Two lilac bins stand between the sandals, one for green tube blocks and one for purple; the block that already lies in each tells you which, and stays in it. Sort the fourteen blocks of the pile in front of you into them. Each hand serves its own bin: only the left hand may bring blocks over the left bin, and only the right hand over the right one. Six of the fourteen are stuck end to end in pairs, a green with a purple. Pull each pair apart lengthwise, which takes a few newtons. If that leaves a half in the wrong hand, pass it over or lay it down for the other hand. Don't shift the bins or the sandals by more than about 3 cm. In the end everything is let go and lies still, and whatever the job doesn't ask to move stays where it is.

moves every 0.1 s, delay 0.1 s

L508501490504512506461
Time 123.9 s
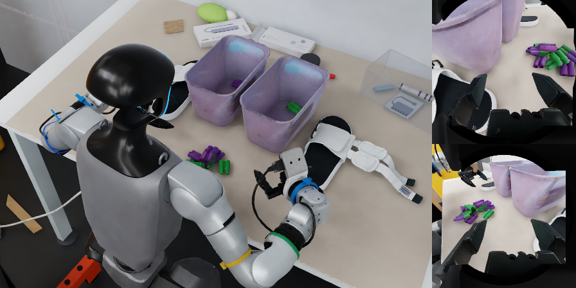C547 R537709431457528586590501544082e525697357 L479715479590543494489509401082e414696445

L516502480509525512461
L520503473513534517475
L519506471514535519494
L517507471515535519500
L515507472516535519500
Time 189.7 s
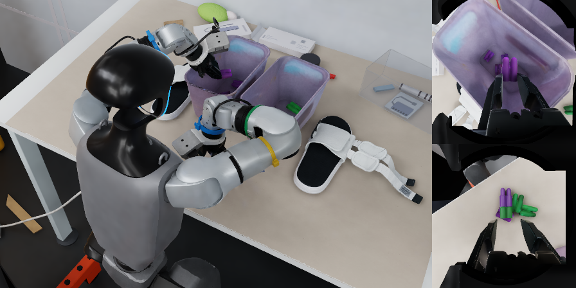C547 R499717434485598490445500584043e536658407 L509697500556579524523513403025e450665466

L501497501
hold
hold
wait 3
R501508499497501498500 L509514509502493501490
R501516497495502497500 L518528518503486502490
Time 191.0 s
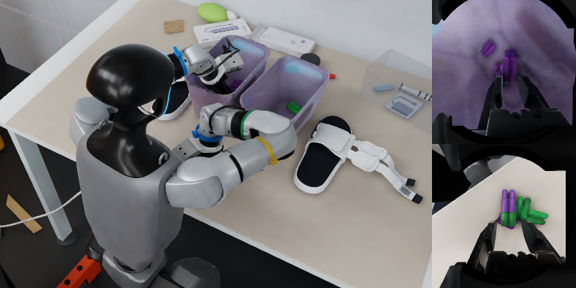C547 R498725433488598484446507584043e534663410 L511719505537585536539521411025e464671460

R502504500 L492513502501498505490
R502502500 L495504503
L498502501
L498502500
hold
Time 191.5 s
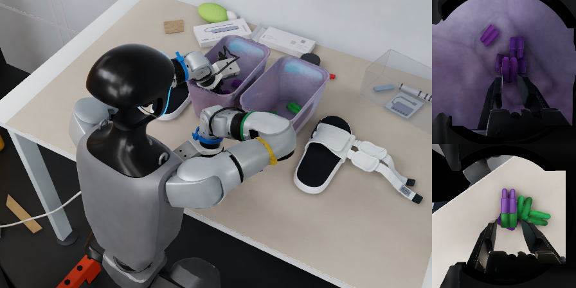C547 R498726433488598485446507584043e534663410 L509721506534586538541523411025e466673459

hold
L498502500
hold
hold
hold
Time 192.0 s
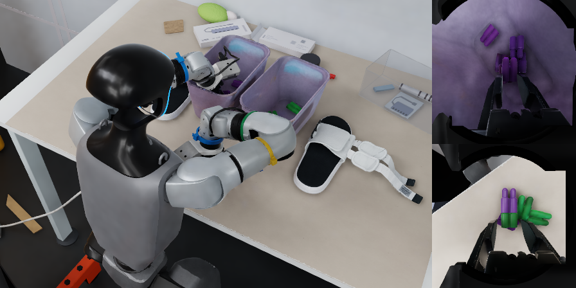C547 R498726433488598485446507584043e534663410 L509722505533586538540524411025e465673459

hold
R500500500500501500460 L500500500500500500516
R500500500500500500460 L500500500500500500516
R500500500500500500471 L500500500500500500513
R499500500500500500473
R499500500500500500473
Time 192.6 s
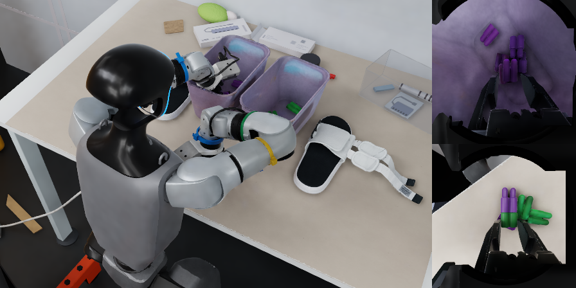C547 R499726433489598485447507584029e534663410 L509722505533586538540524411039e465672460

R500500500500500500473
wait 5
R500492500 L506484500499503494500
R500485500 L513467500498505488500
R500475502500502501490 L518446494497511480500
R500469503500504503490 L521434487497516476500
R503477508502512507490 L513433473497524474500
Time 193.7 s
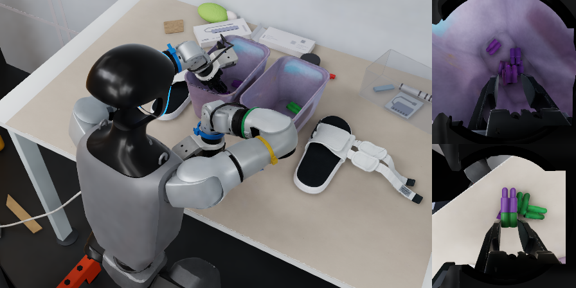C547 R500720434489598486449506586029e535661408 L512707507551579534536516408039e457671463

R505487513504517511490 L509442455497531475500
R507497517505522514490 L497455440499535478500
R510501522506525514490 L491461432503536479500
R510503523507525515490 L486473423506536482500
R512504525508526515490 L482478421509535484500
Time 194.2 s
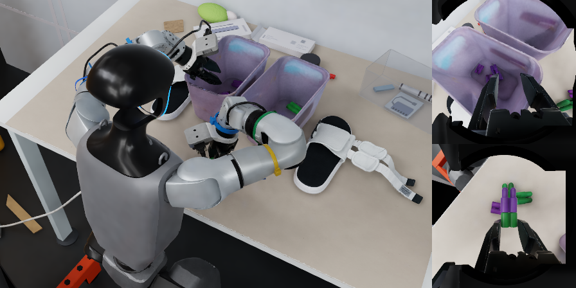C547 R504719440469595499479494598029e539662402 L507693486578562503496510401039e435672465

R512502525509526516490 L477493427509529488500
R511500525509526517490 L475506432509525491500
R506494523509522518490 L480525447505515493500
R503490522509520519490 L486534463503506494500e474525478
R498486518508514517490 L492536480502498495500e483527480
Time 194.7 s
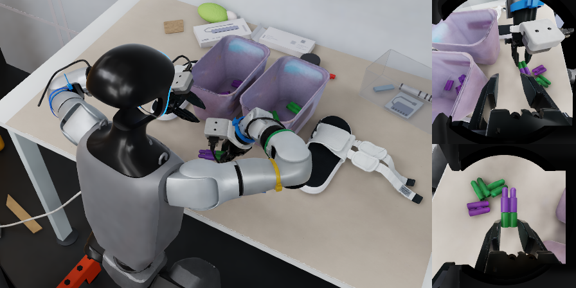C547 R508721449452584523518484597029e542668396 L496703458580556481467516407039e417679459

R496485514506510515490 L495532492502494496500
R496487510505505509490 L498516499503495497500
R498491506503503505490 L500506500502498498500
R499494503 L501498501
R499495502 L500498502
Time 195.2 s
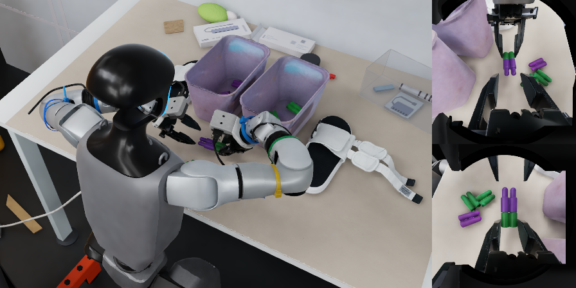C547 R508719452445577532529482594029e542670394 L494712456583555486472518406039e413685454

R499495502 L500498502
R499495502 L500498501
R499496502 L500499502
R499498501 L500499502
hold
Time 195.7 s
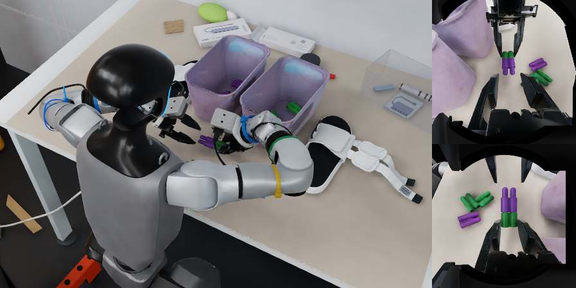C547 R508718452444576533530481594029e542670394 L494712456583554486472519406039e413686454

hold
hold
hold
L510505497493498502500
L521509494485496505500
L522514492487496506500
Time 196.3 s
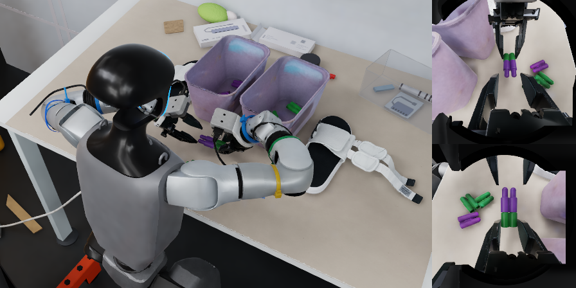C547 R508718452444576533530481594029e542670394 L499711456584552485474513404039e416687454

L515519494493497506500
L507514497498499504500
L503507499
L500503501
hold
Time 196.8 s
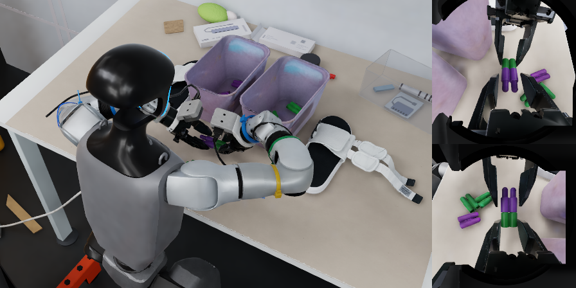C547 R508717452444576533530481594029e542670394 L503715454582555483476505403039e422691456

hold
hold
hold
L500500499500500500461
L500500500500500500461
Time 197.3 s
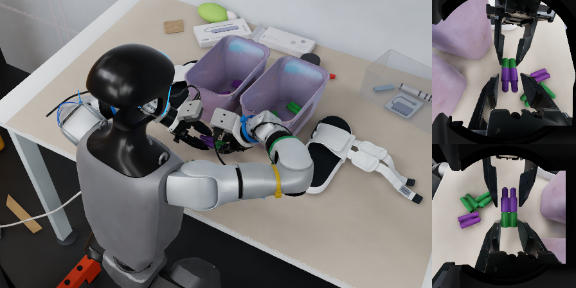C547 R508718452444576533530481594029e542670394 L503716454581555483476506403029e423691456

L500500499500500500472
L500500499500500500472
L500500499500500500472
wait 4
R503500500 L498500500
R505501499 L495499501
R508502498 L493498502
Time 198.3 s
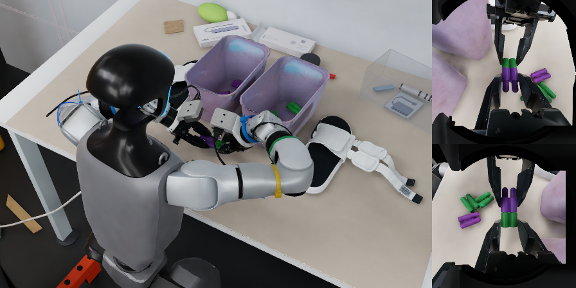C547 R507717452443576533529481594029e542670394 L502715454582555483476507403029e422691456

R511503498 L490498503
R514504498 L490499504
R517506497498503498490 L490500505
R518508497497504497490 L492502505
R519509498496505496490 L493503505500498503490
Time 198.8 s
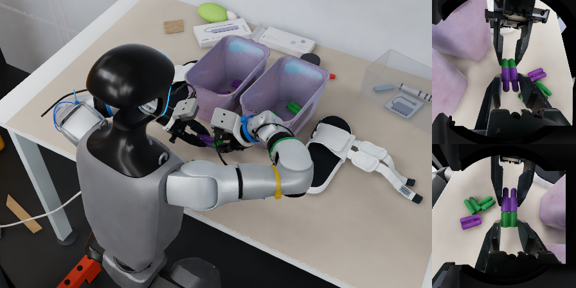C547 R506715452438572532524478595029e542670394 L501713454583553482475507404029e420690455

R519509498496506495490 L494504506500498503490
R519510498496506495490 L494505506500498503490
R519510498496507495490 L494505506500498503490
R519510498496507495490 L494505506500498503490
R519509498496507495490 L494504506500499503490
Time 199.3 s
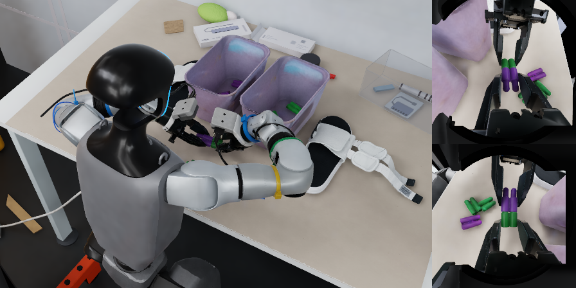C547 R506715452438572532524479595029e542670394 L501713453583553482475506403029e419690455

R519510498496506495490 L494504506500499503490
R519510498496506495490 L494504506501498503490
R519509498496506495490 L494505505501498503490
R519510498496506495490 L494505505501498503490
R520510498496507495490 L494505506500498503490
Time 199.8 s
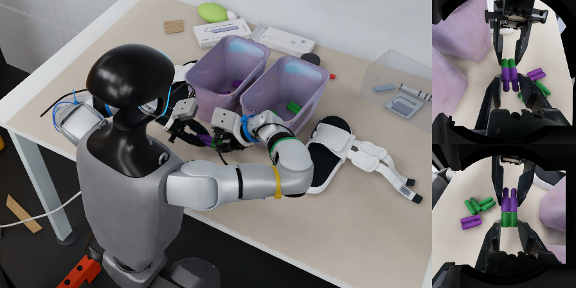C547 R506715452438572532524479595029e542670394 L500713453583552482475506403029e419690455

R520510498496507495490 L494504506500498503490
R500500500500500500490 L500500500500500500490
hold
R502501500
R503501500
R503501500
R508501498499503498490 L494498501500499501490
R512500495498505496490 L489496501501499502490
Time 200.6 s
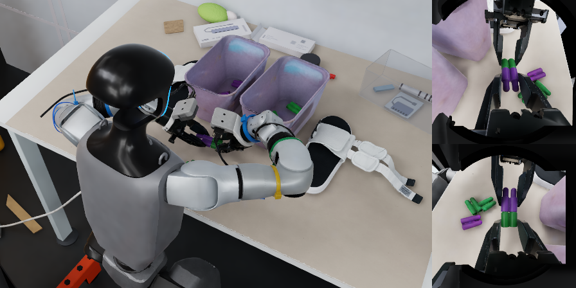C547 R505715452438572532524479595029e542670393 L500713453583552482475507403029e419690455

R515500493497506495490 L486495501501498503490
R522503493495509493490 L485497503501497504490
R527506493494510492490 L484499504500497505490
R531509493493512491490 L484500505500497506490
R535512493492514491490 L484502506501496507490
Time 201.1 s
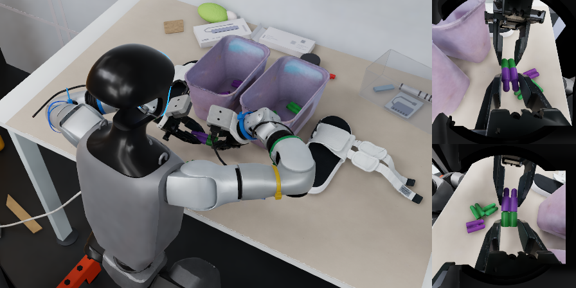C547 R502710450436570532521476595029e543668391 L497708452584551482474508404029e415687454

R539515492491516490490 L483504507501496507490
R539516494492515490490 L486506508501496507490
R503502496 L498497501
R499502498 L501498501
R499502498
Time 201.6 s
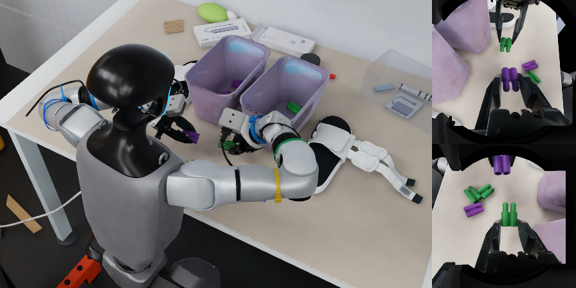C547 R514714449449579536534480592029e543666388 L492710453580558485477507403029e413685454

R499502498 L500499502
R499503498 L500499502
R499502498 L500499502
hold
hold
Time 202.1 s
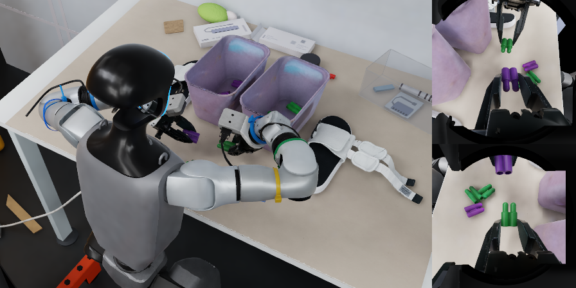C547 R514714448449579535533481592029e543665388 L492710453580558485477507403029e413684454

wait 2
R498489498501501499490 L506487508503501498490
R497477496501503499490 L512473516506503495490
R500460501503507497490 L517457526509502493490
R504450507505511497490 L519450532510501493490
R514446515506517496490 L522449541508496494490
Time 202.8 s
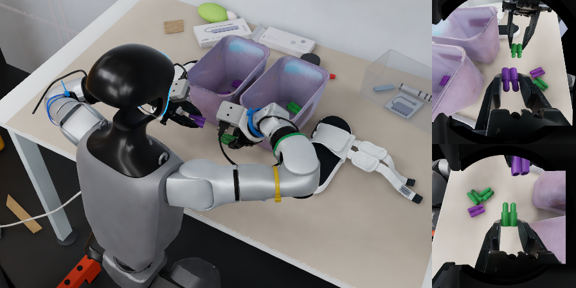C547 R515703449456580540537475589029e543660387 L498696461585552489476520405029e419680459

R521447520507522496490 L523452547506492494490
R533455530506530497490 L527471556501485499490
R544464536505536499490 L529488564498480503490
R550485541502539499490 L529510567497475509490
R554500542499540498490 L527527568497472514490
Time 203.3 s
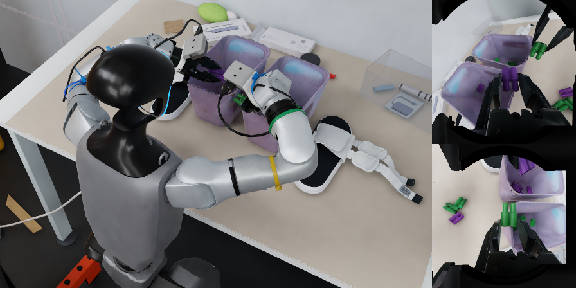C547 R527685462482578560567465566029e540654393 L512682484587548508496523403029e435674465

R553520540496539498490 L521544564500471519490
R554531536495539497490e483519547 L514551563503471522490
R541545530494532500490e481528543 L504559551507475524490
R535551524494529503490 L497558546512479524490
R522550515496521507490 L490551533512487521490
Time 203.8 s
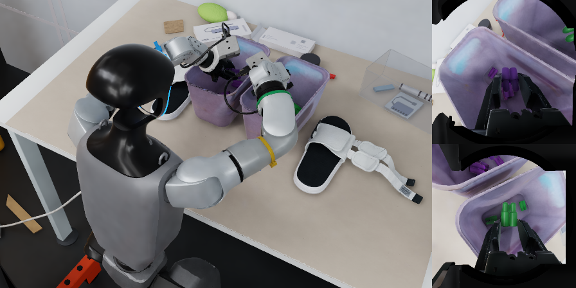C547 R541702478509585553590471532029e533661411 L519706506560571537524528407029e456673464

R515549507498517510490 L486539527512492517490
R508541502499511511490 L485527519510496513490
R501535501500507511490 L491520511509499510490
R504517500501504506490 L493509508507500507490
R503506500 L498501504505501504490
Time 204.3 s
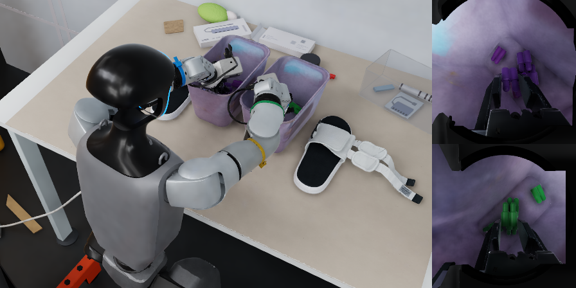C547 R543721479504587549598487517029e528670417 L513720512544576548526541412029e464675460

R503499500 L501496503504501502490
R502499500 L502496502503501502490
R502499500 L502495502503501502490
R503499500 L502494502503502501490
R502499500 L504494501502502500490
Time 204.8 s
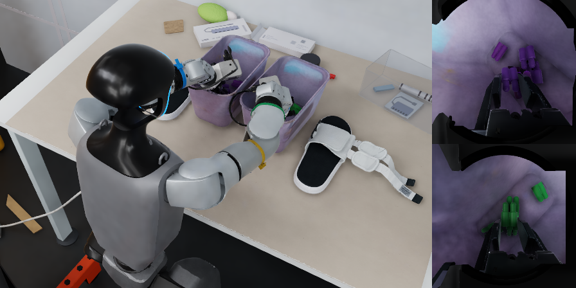C547 R543720479503587549598487517029e528671417 L513720513542576550525543413029e464676459

L504496499
L501498500
hold
hold
hold
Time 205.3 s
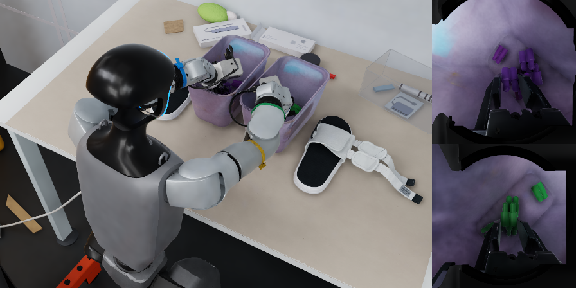C547 R544720479504587549598486517029e528671417 L513719513543575550524544413029e464675459

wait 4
R500500500500500500516 L500500500500500500514
R500500500500500500516 L500500500500500500514
R500500500500500500513 L500500500500500500511
hold
hold
hold
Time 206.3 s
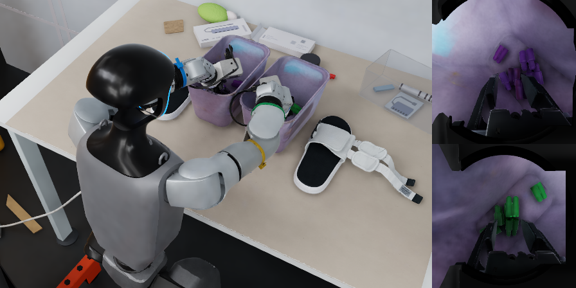C547 R544720479504587549598486517043e528671417 L513719513543575550524544413041e464675459

hold
hold
hold
R502484502502497496500 L504490496497501498500
R503467505504494491500 L507481492494503495500
R497448504509488491500 L509466483489506489500
